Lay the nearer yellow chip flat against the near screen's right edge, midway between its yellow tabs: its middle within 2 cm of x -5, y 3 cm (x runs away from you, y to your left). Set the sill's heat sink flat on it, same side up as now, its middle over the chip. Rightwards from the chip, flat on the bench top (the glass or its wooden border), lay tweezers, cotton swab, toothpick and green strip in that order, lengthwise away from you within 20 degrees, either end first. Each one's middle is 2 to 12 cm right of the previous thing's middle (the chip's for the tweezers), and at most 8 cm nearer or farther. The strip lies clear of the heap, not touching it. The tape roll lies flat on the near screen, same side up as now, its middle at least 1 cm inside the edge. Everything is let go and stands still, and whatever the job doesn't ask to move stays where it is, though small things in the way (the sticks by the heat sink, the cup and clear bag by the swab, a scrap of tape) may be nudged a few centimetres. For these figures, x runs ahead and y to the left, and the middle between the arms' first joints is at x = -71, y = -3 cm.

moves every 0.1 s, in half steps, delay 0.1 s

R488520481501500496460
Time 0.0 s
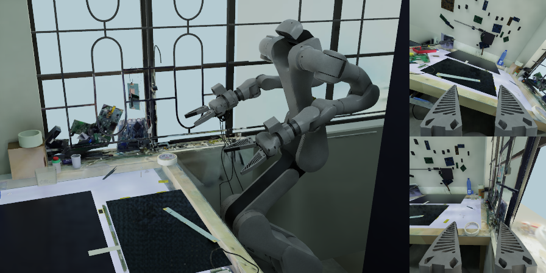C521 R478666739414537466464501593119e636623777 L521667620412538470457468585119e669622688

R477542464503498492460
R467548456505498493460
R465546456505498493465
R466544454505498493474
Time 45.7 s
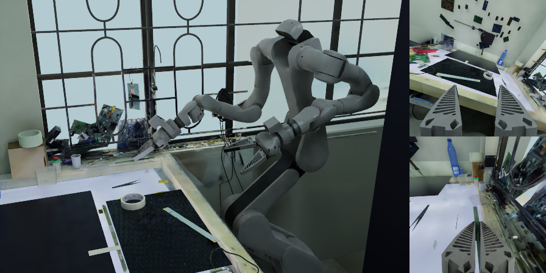C521 R416703714422559480475501597010e556664760 L521667620412538470457468585119e669622688

R498504493
R499506496
R499508497
R501512498
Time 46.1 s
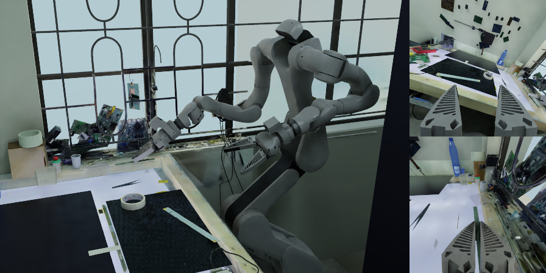C521 R416704713422559480475500597010e556664760 L521667620412538470457468585119e669622688

R501512498
R503510499500500500518
R503506499500500500518
R504506499500498500512
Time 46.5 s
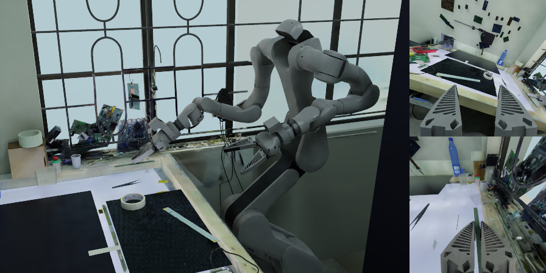C521 R415705713422559480475500597021e556664761 L521667620412538470457468585119e669622688

R504506499
R504504501
R502502501
hold
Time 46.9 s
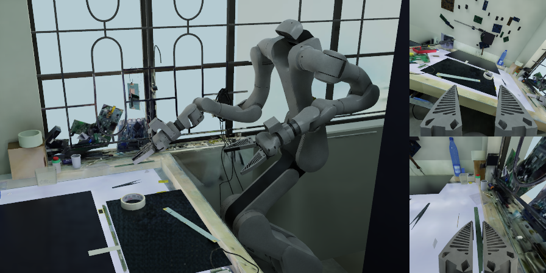C521 R416706713422559479474500597027e556664761 L521667620412538470457468585119e669622688

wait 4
R491478501
R482454502
R452462504501502498500
R431482503501504498500
R422492504499506496500
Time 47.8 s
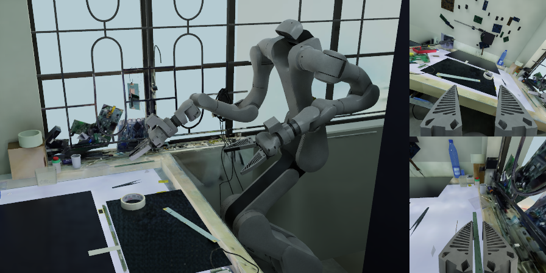C521 R411701713422560480475500597027e551663759 L521667620412538470457468585119e669622688

R451490501
R449490499
R438500501499502496500
R426494505
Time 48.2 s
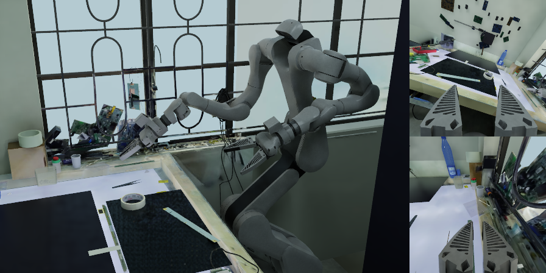C521 R400702714424562482477500597027e540660755 L521667620412538470457468585119e669622688

R446488504
R454490505500502500500
R456494503
R460492500501502498500
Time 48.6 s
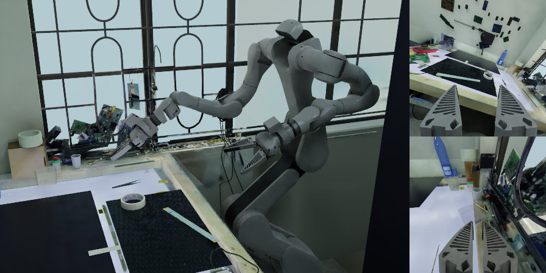C521 R390702715424563483478500598027e531656753 L521667620412538470457468585119e669622688

R466492500
R473492499
R477492500
R480494501
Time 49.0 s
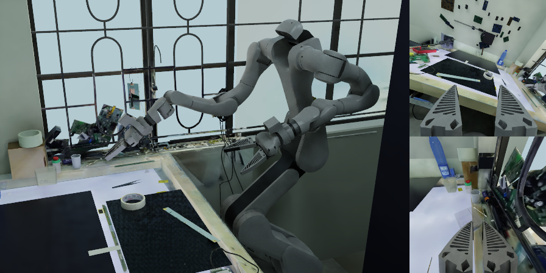C521 R384702715425564483479500598027e526653752 L521667620412538470457468585119e669622688

R483494500
R483494500
R483492500500502500500
R485492501
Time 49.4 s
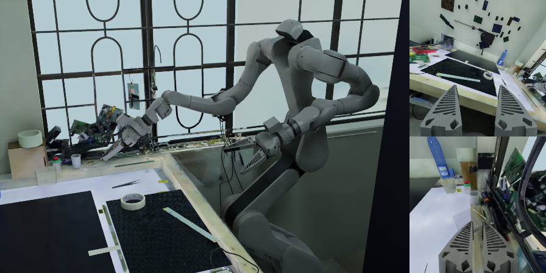C521 R382702716425564484479500598027e524652751 L521667620412538470457468585119e669622688

R487492500
R492494499
R494494498
R496494499
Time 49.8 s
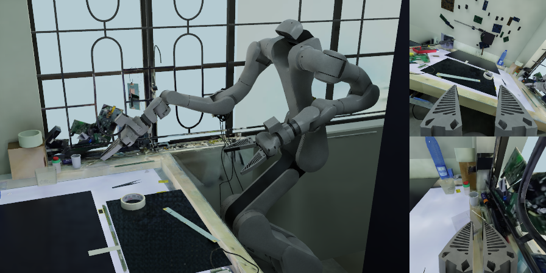C521 R380702716425564484479500598027e522651751 L521667620412538470457468585119e669622688

R496494499
R496494499
R498496499
hold
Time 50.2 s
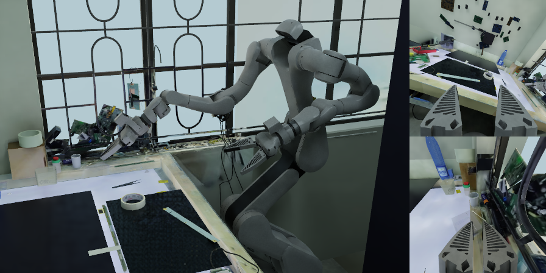C521 R380702715425564484479500598027e522650750 L521667620412538470457468585119e669622688

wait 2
R474502497
R454506492500498500500
R458500491
R463498495
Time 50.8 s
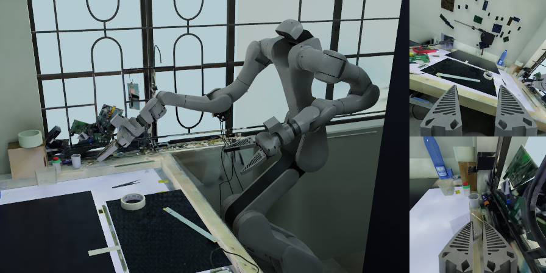C521 R375703714425564484479500598027e518647749 L521667620412538470457468585119e669622688

R466500494500498500500
R469498493
R474496497
R480498497500498500500
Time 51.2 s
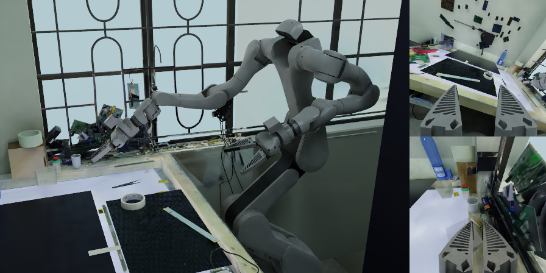C521 R369703714425564483478500598027e513643747 L521667620412538470457468585119e669622688

R487500495
R492502499
R496508499
R499510497
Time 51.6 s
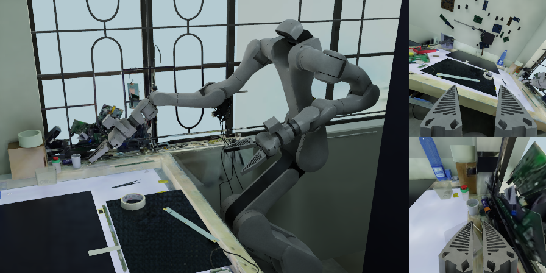C521 R367704713425564483478500597027e510640746 L521667620412538470457468585119e669622688

R501508498
R501508496
R501510496
R501508496
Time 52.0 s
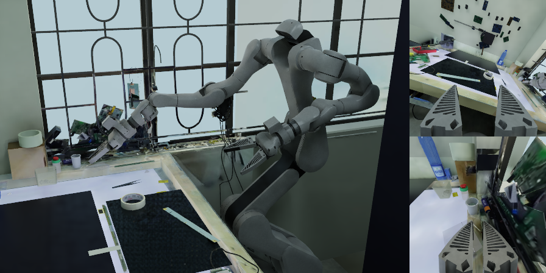C521 R366705713425564483478500597027e510640746 L521667620412538470457468585119e669622688

R501504498
hold
hold
R503504497498498499484
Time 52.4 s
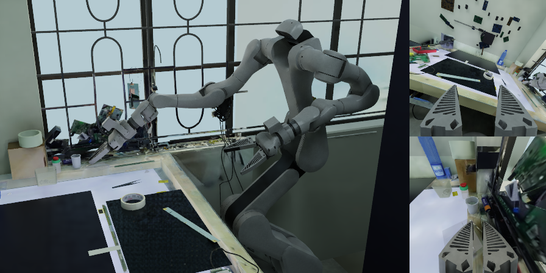C521 R367706713425564483478500597027e511640746 L521667620412538470457468585119e669622688

R504508495498498499484
R506508500498514506490
R510510501499528510500
R517516495499534510500
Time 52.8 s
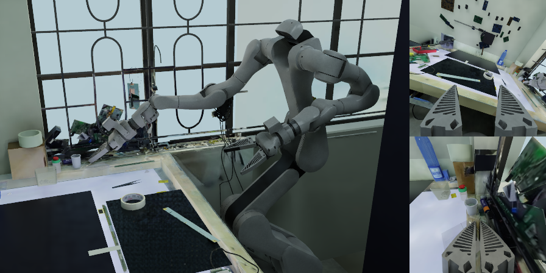C521 R366705714422562488484500599007e512641744 L521667620412538470457468585119e669622688

R515514493499534510500
R516512491499534510500
R513510492499534510500
R512508491499532510500
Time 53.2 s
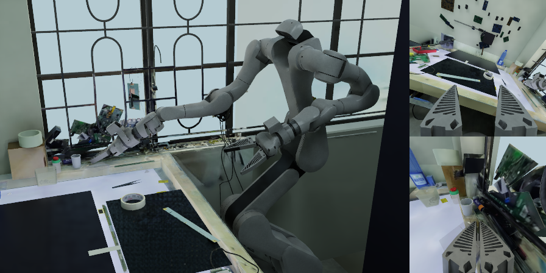C521 R368706714416554508509499600006e517640733 L521667620412538470457468585119e669622688

R510508491501532509500
R507508492501520504493
R507506492498508499493e480460478
R508506496e501498498
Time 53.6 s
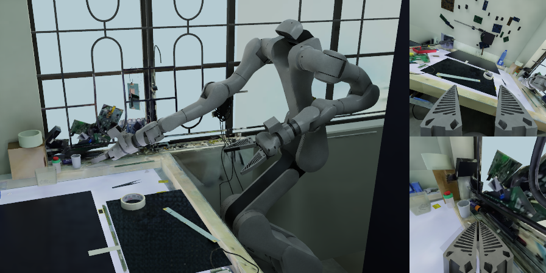C521 R368706713416549522526500597001e513629723 L521667620412538470457468585119e669622688

R506508500
R510506495501500498516
R509494499501500498516
R510490501500486494513e540576544
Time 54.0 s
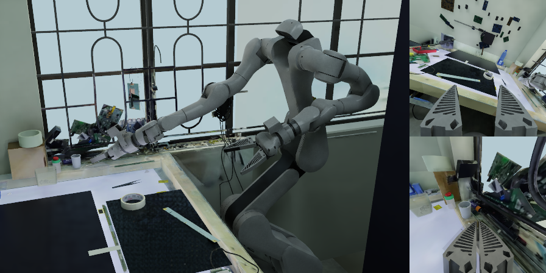C521 R368704713416549523526501596008e514630723 L521667620412538470457468585119e669622688

R512492502500472489500e543592569
R515508516501468485500
R517516517501468485500
R517516512501468485500
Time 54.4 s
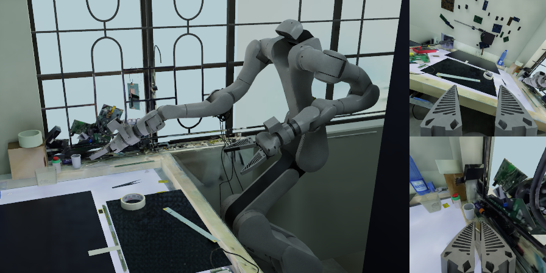C521 R369701712416554507508500600015e519642733 L521667620412538470457468585119e669622688

R517512512504468484500
R515510512503468486500
R512508513501468485500
R508508513501482490500
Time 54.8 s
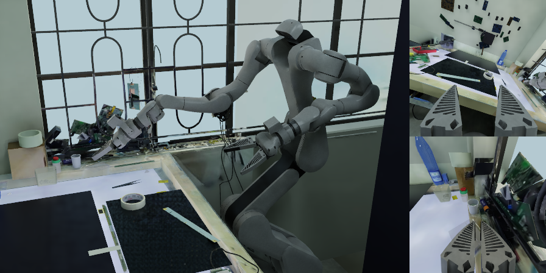C521 R372702712422562488485500599015e517645744 L521667620412538470457468585119e669622688

R500500511
R503500497
R506504496
R503502497
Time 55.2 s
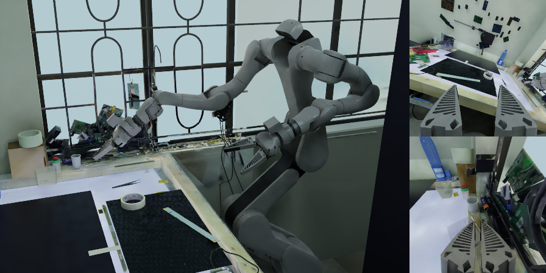C521 R372702714425564485480499598015e515645748 L521667620412538470457468585119e669622688

R503504497
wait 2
R490504492500494500500
R481506489500492500500
R472496496499494502500
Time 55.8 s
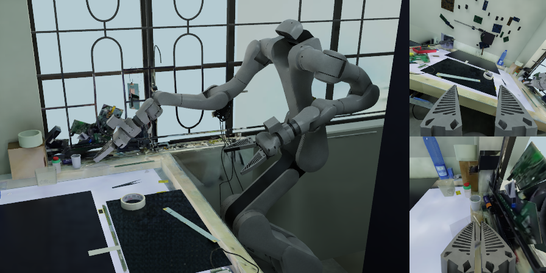C521 R372704712426565482477500597015e514644748 L521667620412538470457468585119e669622688

R474494497499494502500
R477494498
R484496503
R490500503
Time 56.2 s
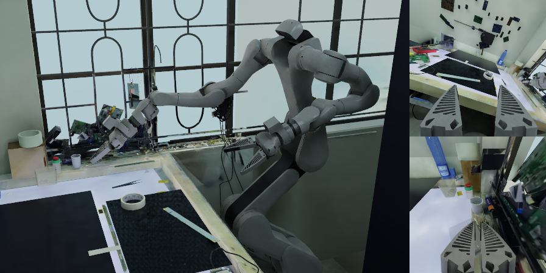C521 R368705711427565479474501596015e510641749 L521667620412538470457468585119e669622688

R493506502
R493504502
R496502501
R496502501
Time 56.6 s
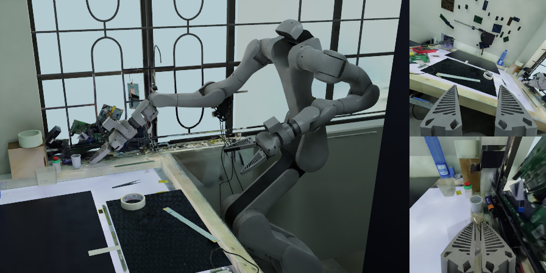C521 R368706711427565479474501596015e510641748 L521667620412538470457468585119e669622688

R496502501
hold
hold
hold
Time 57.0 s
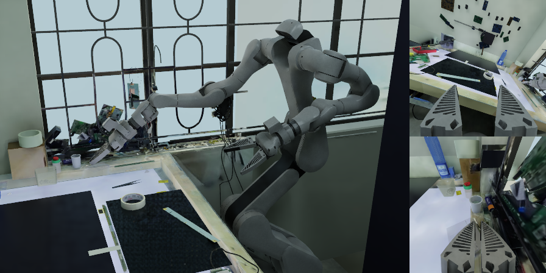C521 R368707711427565479474501596015e510641748 L521667620412538470457468585119e669622688

R498502506501500503493
R497504509501500503493
R501508515500512506489
R502508518499524510494
R508510513499528510500
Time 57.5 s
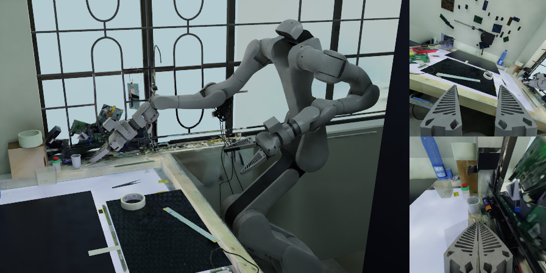C521 R367706713423562484479500598000e512642747 L521667620412538470457468585119e669622688

R511510510499528510500
R510510508499530510500
R511510506499530510500
R512510502500530511500
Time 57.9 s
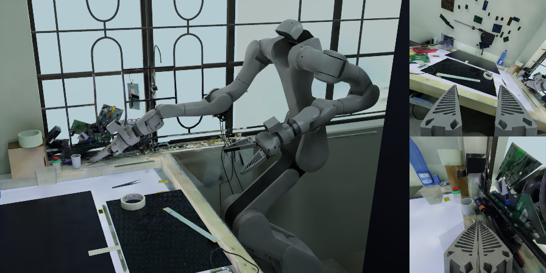C521 R367706715417556498497500600000e518645741 L521667620412538470457468585119e669622688

R510510501500530511500
R509510499498518506500
R506508500
R504508506
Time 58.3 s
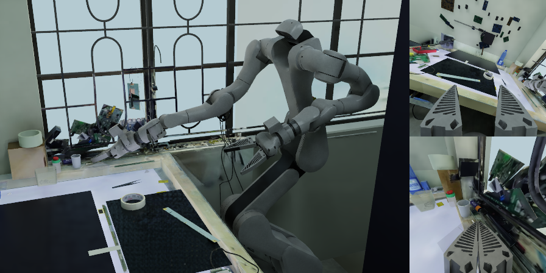C521 R368706715414549513515500599000e520642732 L521667620412538470457468585119e669622688

R504506506
R506498506501500498516
R506490506501500498516
R508488507500490494512
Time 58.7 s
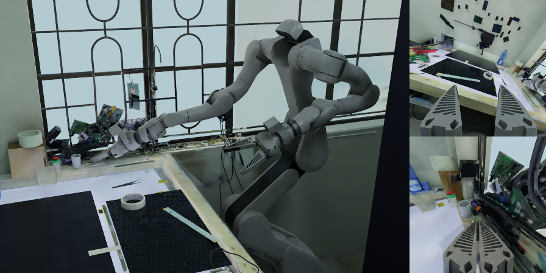C521 R368705715414549512514500599008e520643733 L521667620412538470457468585119e669622688

R510488508500476487500
R512496513501474485500
R514502520501480485500
R512506515500484487500
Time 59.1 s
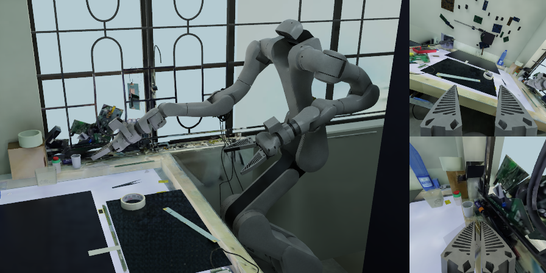C521 R370702715417556499499500600014e520646740 L521667620412538470457468585119e669622688

R510504512500484487500
R510502512500482487500
R506494513501484490500
R500494511502492494500
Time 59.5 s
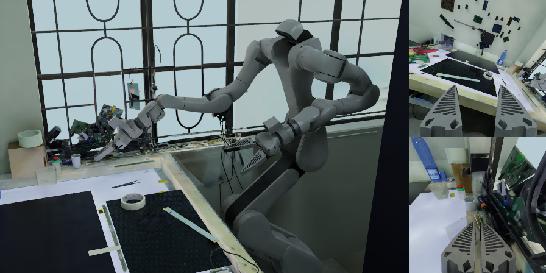C521 R372703716423563489486500599014e518646746 L521667620412538470457468585119e669622688

R499494504
hold
hold
hold
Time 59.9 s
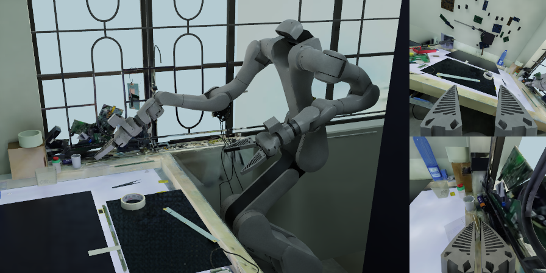C521 R372703717424564488484499599014e516646748 L521667620412538470457468585119e669622688

hold
R494496500e497498497
R481492500499496502500e494490487
R472490501499492504500e490484475
R473496492497490501500e489478466
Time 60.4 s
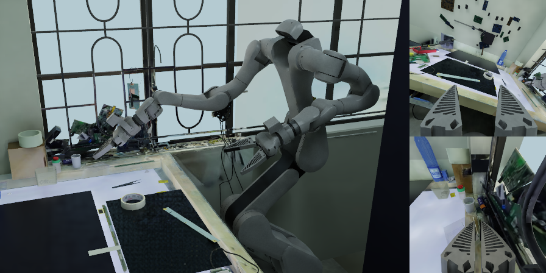C521 R370702717424564487482499598014e515644746 L521667620412538470457468585119e669622688

R483504481498488499500e488476464
R492506476499488497500e490478469
R497506478499492497500e493484478
R497500490e497494490
